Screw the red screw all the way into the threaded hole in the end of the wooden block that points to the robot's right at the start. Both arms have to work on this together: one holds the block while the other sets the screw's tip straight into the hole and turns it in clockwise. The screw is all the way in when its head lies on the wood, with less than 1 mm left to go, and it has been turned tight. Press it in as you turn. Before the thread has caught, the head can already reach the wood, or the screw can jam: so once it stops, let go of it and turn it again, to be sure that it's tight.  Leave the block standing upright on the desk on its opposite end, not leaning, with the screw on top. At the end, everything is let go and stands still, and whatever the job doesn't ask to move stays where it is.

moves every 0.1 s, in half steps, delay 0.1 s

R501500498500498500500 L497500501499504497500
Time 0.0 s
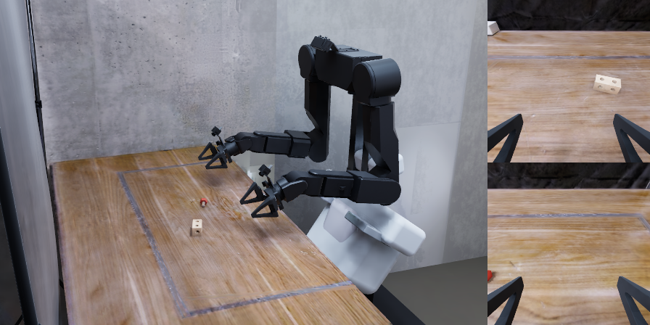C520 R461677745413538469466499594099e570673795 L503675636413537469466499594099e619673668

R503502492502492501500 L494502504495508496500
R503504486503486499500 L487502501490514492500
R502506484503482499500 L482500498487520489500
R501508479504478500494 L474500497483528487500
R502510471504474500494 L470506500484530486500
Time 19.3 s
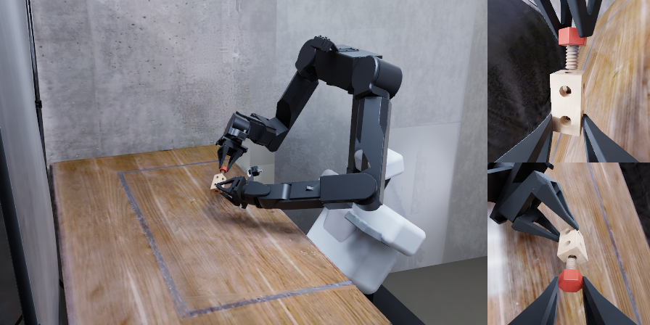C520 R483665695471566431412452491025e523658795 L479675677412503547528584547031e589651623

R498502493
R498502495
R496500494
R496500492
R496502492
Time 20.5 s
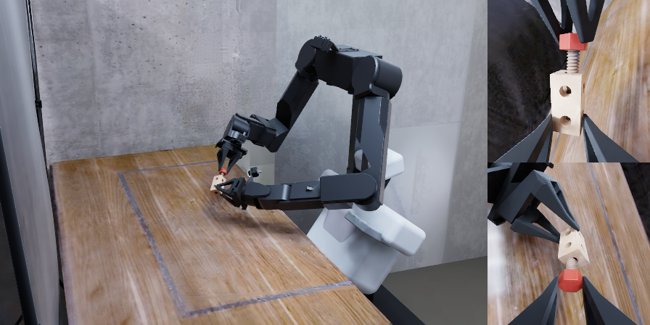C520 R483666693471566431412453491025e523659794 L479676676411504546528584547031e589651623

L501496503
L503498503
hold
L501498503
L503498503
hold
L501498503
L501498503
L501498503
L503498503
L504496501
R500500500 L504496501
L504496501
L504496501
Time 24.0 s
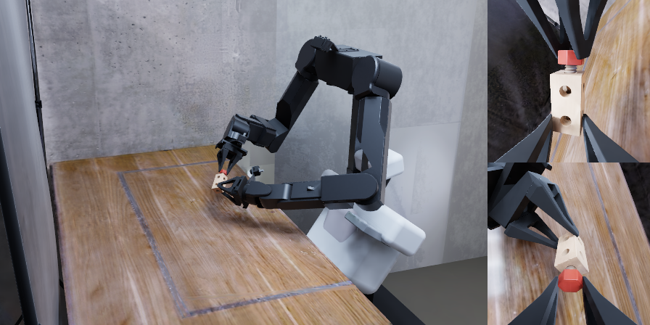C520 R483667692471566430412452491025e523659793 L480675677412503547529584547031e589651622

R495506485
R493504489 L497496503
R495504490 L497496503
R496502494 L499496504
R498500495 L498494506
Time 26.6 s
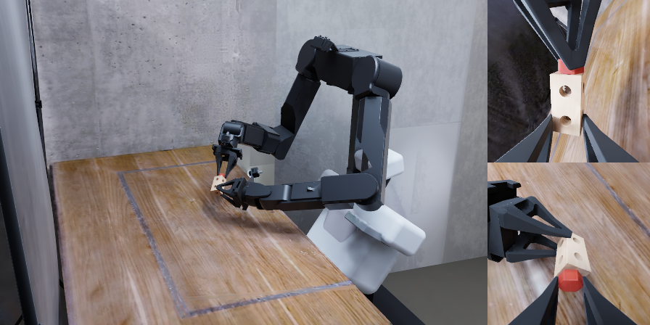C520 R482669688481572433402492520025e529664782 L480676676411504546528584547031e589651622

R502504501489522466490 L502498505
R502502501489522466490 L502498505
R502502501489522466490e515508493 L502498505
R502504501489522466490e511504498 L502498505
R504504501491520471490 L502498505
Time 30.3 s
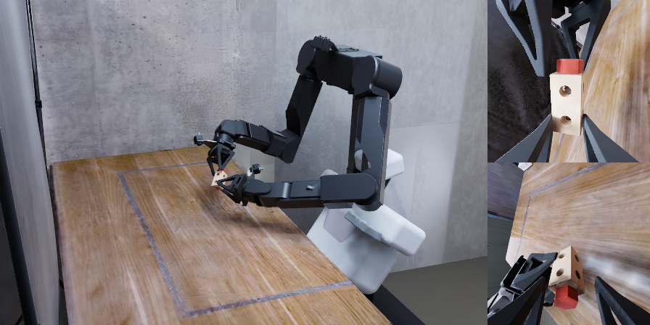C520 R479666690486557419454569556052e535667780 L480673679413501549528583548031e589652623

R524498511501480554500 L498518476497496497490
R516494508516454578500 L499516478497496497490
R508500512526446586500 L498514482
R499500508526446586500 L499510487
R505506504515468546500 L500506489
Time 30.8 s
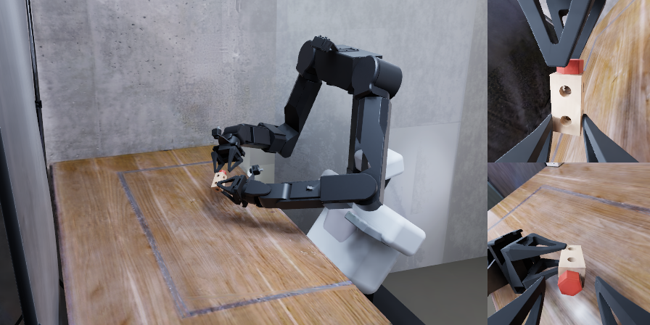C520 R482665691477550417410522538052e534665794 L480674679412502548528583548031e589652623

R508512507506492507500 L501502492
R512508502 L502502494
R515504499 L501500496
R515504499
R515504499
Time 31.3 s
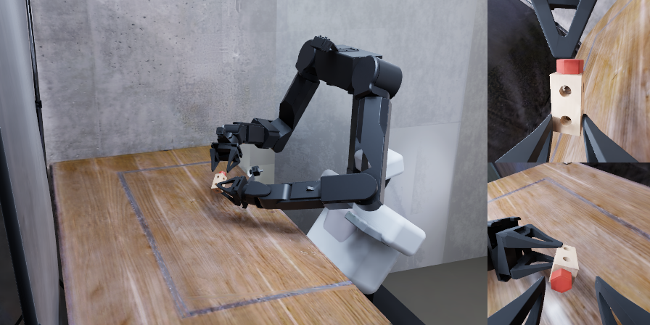C520 R480665692476551418405507532052e527660798 L480675678412502548528583547031e589652623

R513504500
R511502500
R506500500
R504498500
hold
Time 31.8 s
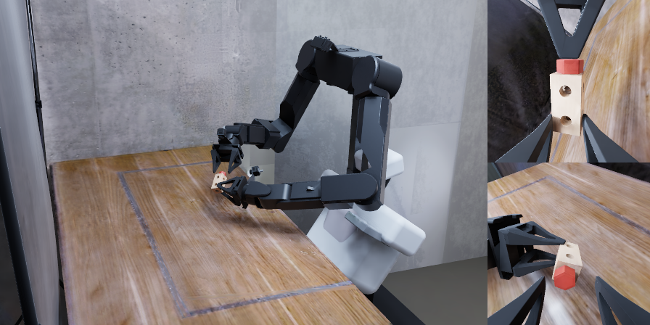C520 R482666692477552418405508531052e528661798 L480675678412503548528583547031e589652623

R503496499
hold
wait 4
R501504496500500500496
R501506492
R501510492503498499492
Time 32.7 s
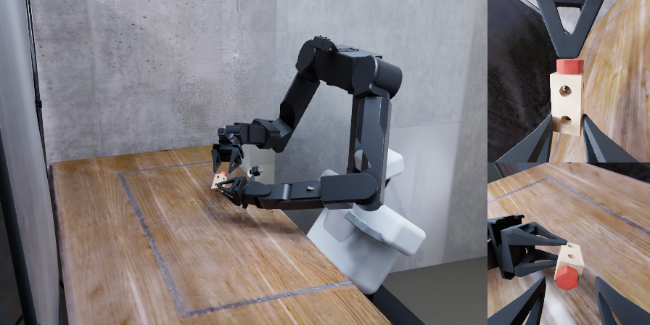C520 R482665691478551417405508531050e528661798 L480675678412503548528583547031e589652623

R502510488503498499494
R497510486503498499492
R497512486501500496494
R492514493503502497460
R493508495503500499462
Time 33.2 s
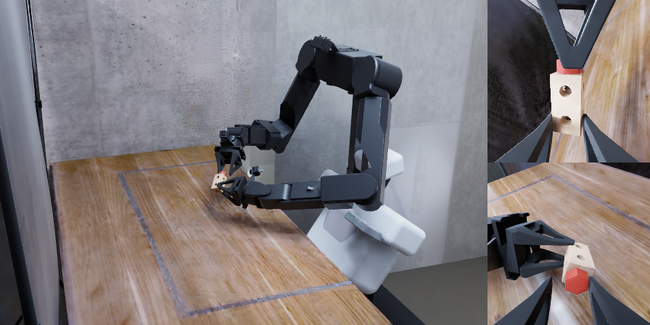C520 R484667690480552417405509529030e528661797 L480675678412503548528583547031e589652623

R498506495502500501478
R495506496502500501479 L499498504
R498504495500500500479 L499498504
R495506490
R495512485
R496510488
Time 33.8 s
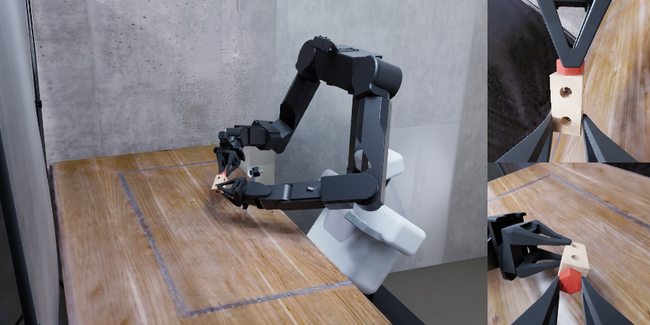C520 R483668689480552417405509529022e528662796 L480676677412504547529583547031e589651622

R497506490496510482490
R498504493494522466490 L499496504
R498500493488528457490 L499494504
R500496494484528456490 L499492508
R503496497490516475490 L500490511
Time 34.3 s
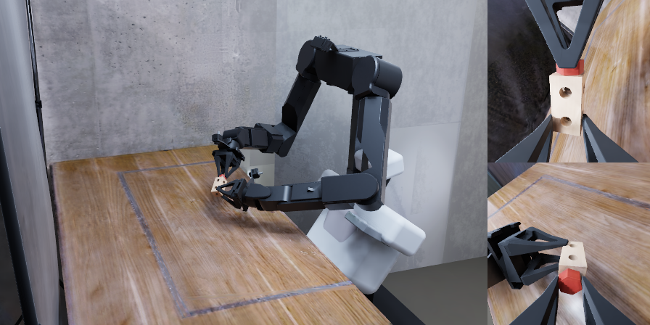C520 R483669687480554418414530541024e531664791 L480677675411505546529584547031e590651622

R503496497494506493490 L500490511
L500492511
L500492511
L501492509
L501494509
L499494508
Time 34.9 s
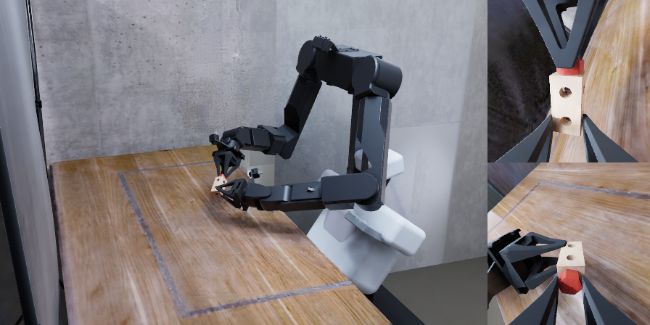C520 R483669688480553418418537544025e534666790 L480676675411504546529584547031e590651622

L500496506
L500496506
L500496506
L500496506
L500498506
L500498506
L500498506
L500498506
L500496506
L500496506
L500498506500502500524
L500498506500502500524
L500498506500502500521
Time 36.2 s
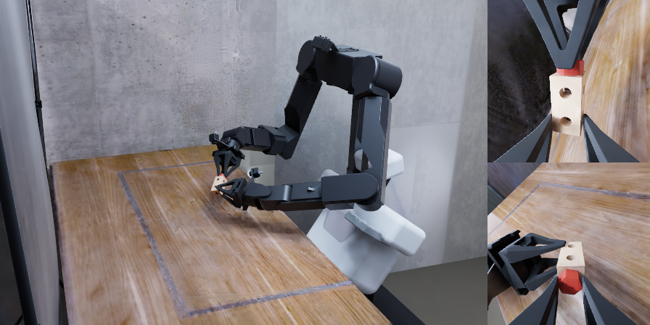C520 R483668687479552417419538544025e534666789 L480673679413501549528583548049e589651622

R496502505 L498522482496496494505
R493502508 L499528468494494493500
R493502506 L499520474495494496500
R496502505 L500518477497496497500
R496502505 L508512477
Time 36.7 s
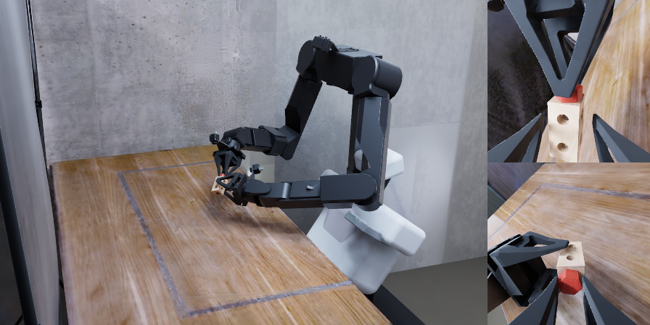C520 R483668687480552417419538544025e535666788 L480673680413501549528583548053e589652623

R496502505 L515508476
R497502503 L532502476
R497502501503500499490 L546500479
R497506501510500497490 L552494474
R498506499514500497490 L546486472
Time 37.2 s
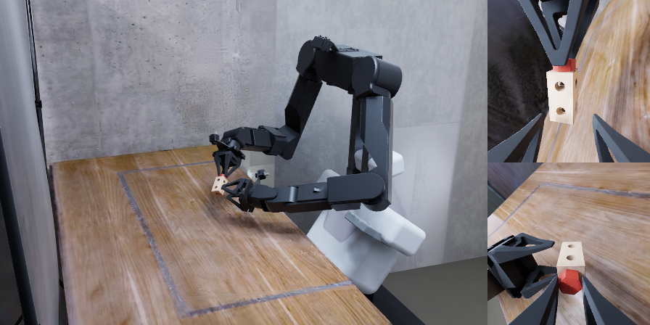C520 R483669687480554418419538545025e534666788 L486677673412505548529584546053e594650620

R500506494521498495490 L538484473
R498502489525498495490 L530486477
R495500485527498495490 L525486479
R501502481530498494490 L525484479
R504504478531496492490 L524486477
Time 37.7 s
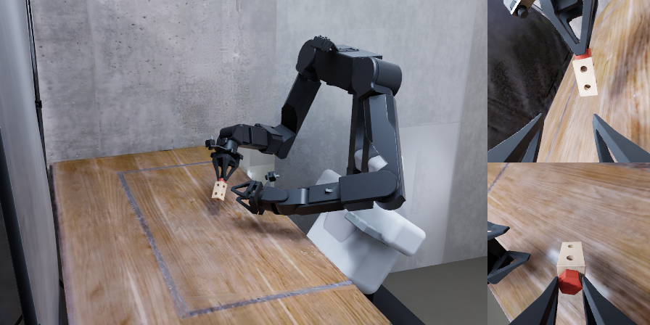C520 R482673689485573434422532554025e528663785 L493675666412504548529584546053e602646615

R504504478531496492490 L524486477
R499504480533498493490e441464463 L524486477
R501506479531498492490e435456468 L525486477
R499506485532496495490 L521488482
R498512493535498492490 L516490487
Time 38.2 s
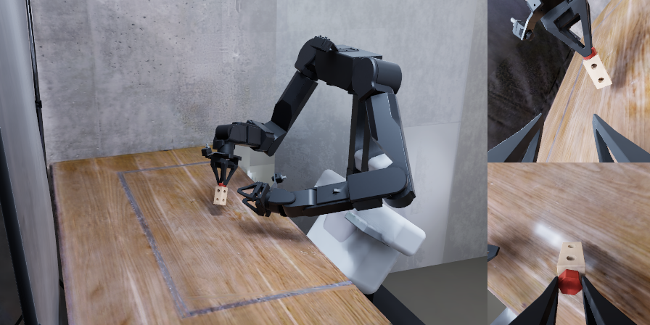C520 R482676687492590458424522561025e515655776 L498674659412504548529584546053e607642611

R499514491535498492490e407412474 L510490495
R496506488534496494490 L509490499
R477508504538496501490 L508490503
R488518504536498494490e434400454 L506492502
R494522504531498497490e455422455 L503492503
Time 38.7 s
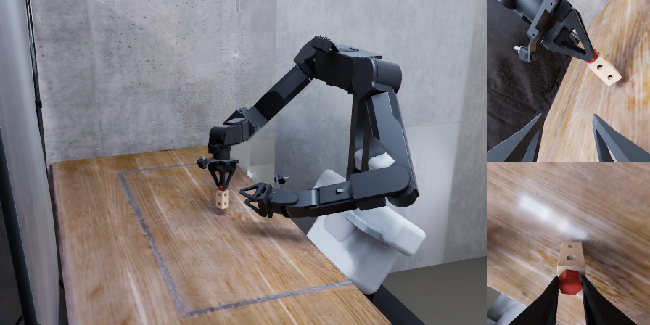C520 R483679685503599485425512565025e497637769 L500674658412504548529584546053e609641610

R487516501523498502490 L503492503
R497518497513500500490 L503492503
R508518490506498500490 L503492503
R509510488e487470482 L504494501
R507512492e484464486
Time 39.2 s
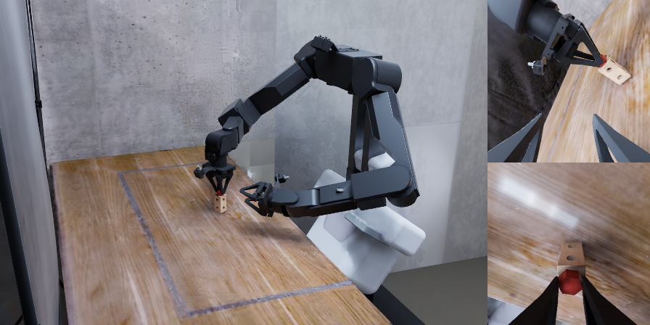C520 R482683686505600498426505567025e492627763 L500673658412503548529584547053e609641610

R496510500504496506490
R500510500
R504510501e491478490
R506510500e491478490
R504512508508496503490
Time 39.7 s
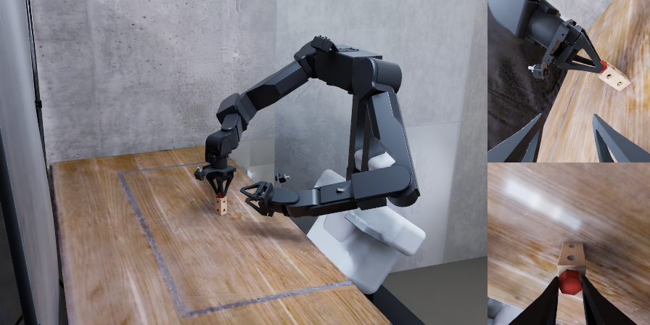C520 R481684684504600497425505566025e489621761 L500673658412503548529584547053e609641610

R500506504
R500506504
R500506504
R501506503
R501506503
R503506503
R503506503
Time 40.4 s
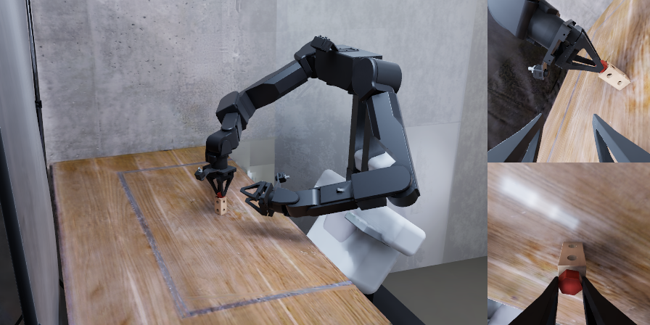C520 R481684684503600498425504566025e489620760 L500672658412503548528584547053e609641610

R503506503
R503506503
R503506503
R503506503
R503506503500500500532
R503506503500500500532
R504504501501500498527
R501498498498500499507
R497494497
R499494497
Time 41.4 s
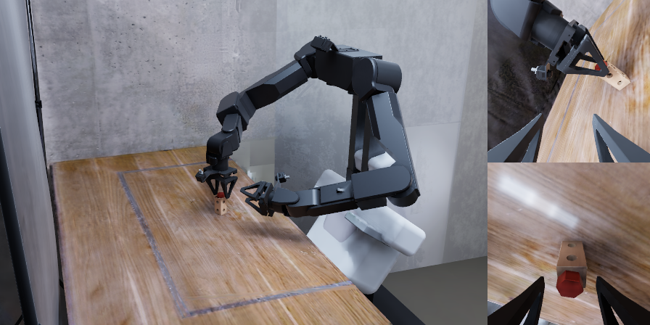C520 R482685685503600499425503566054e488619760 L500672658412503548528584547053e609641610

R499494497
R499488497
R501484498
R501468498
R504456500e480446497
R499442502e473430503
R489432513501494509500
R502444522
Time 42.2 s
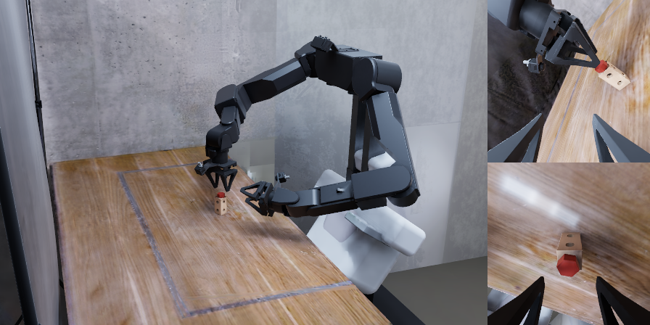C520 R481677687504600499426504567054e486612761 L500672658412503548528584547053e609641610

R511450528
R509460521e485446518
R507466511e485440505
R495472502502494507500
R504490500
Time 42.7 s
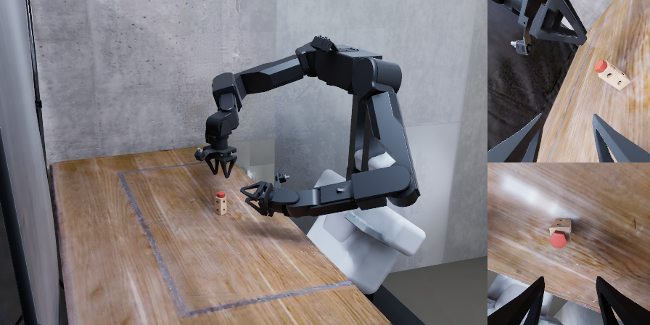C520 R480667692503600498426503567054e482602766 L500672658412503548528584547053e609641610

R508500501
R511502500
R511500500
R511500500
R507500498
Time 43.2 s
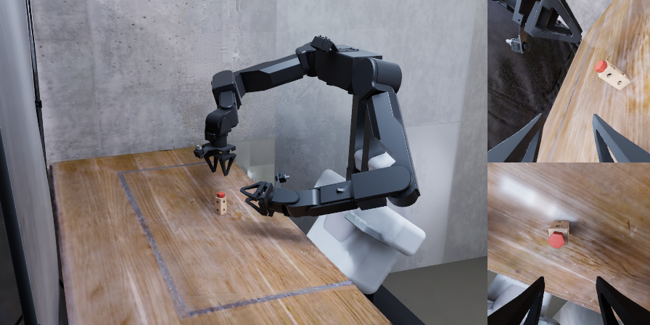C520 R481667692503600499425503567054e482600766 L500672658412503548528584547053e609641610

R504500500
hold
hold
hold
hold
hold
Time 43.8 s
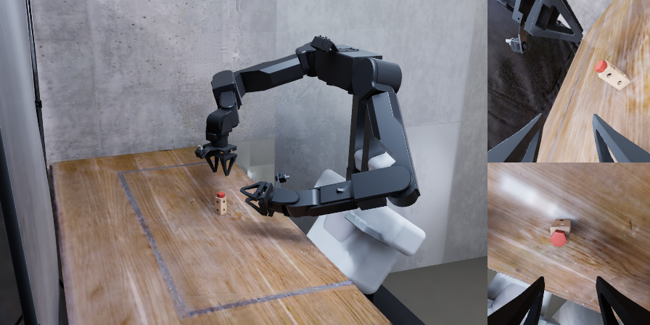C520 R481667692503600499425503566054e482600766 L500672658412503548528584547053e609641610

hold
hold
hold
hold
hold
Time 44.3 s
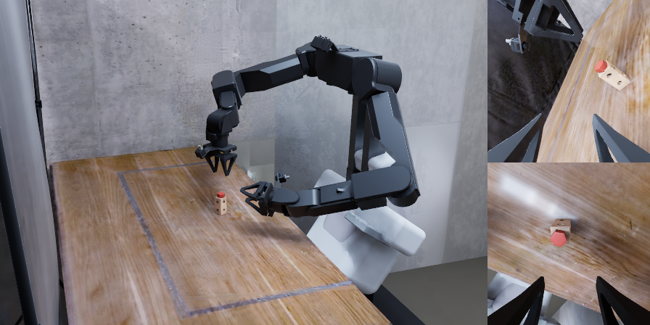C520 R481667692503600499425503566054e482600766 L500672658412503548528584547053e609641610

hold
hold
hold
hold
hold
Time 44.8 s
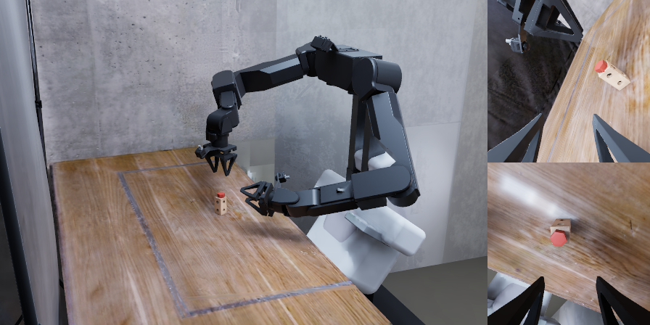C520 R481667692503600499425503566054e482600766 L500672658412503548528584547053e609641610

done
